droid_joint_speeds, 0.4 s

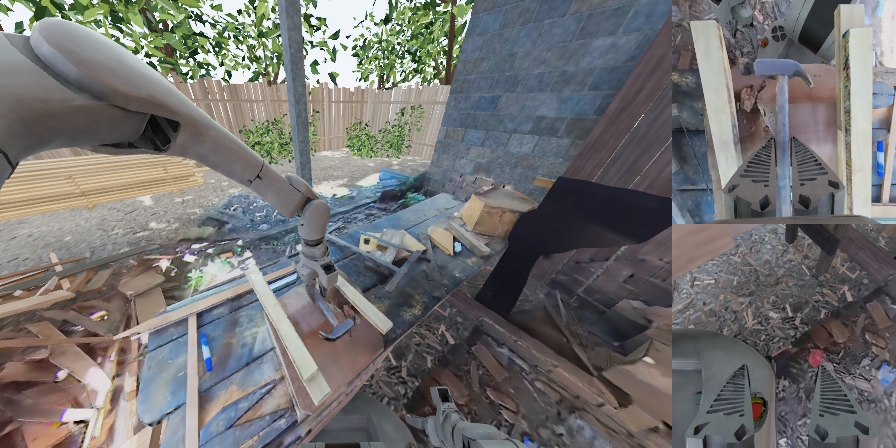R joints -87 -7 5 -101 4 -45 5, 228 -300 -178, 34 0 -94, 0 -100 0, 119. L joints -69 18 143 -104 -29 4 -46, 449 76 193, -1 0 -100, -55 83 0, 27. Base. Camera 46 23 748, 84 -1 -54, -1 -100 1

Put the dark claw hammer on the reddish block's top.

[0.00, 0.00, 0.00, 0.00, 0.00, 0.00, 0.00, 0.01, 0.06, -0.02, 0.01, 0.03, 0.02, 0.01, 0.04, 1.00, 0.000, 0.000, 0.000]
